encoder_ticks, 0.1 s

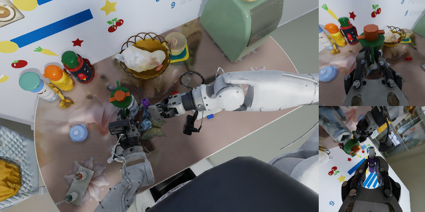R joints 16 -10 -26 -133 -153 1 -15, 349 -79 294, 36 84 -41, -56 54 63, 20. L joints 61 -63 -18 -108 58 53 -3, 430 2 175, 94 -30 -15, -31 -95 0, 8. Camera 213 -20 914, 22 -14 -97, -54 -84 0
2229,1935,1753,539,307,2062,1879,20,2747,1336,1848,819,2711,2652,2010,8

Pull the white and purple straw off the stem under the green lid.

2229,1934,1753,539,307,2062,1879,0,2751,1334,1849,825,2714,2653,2015,0
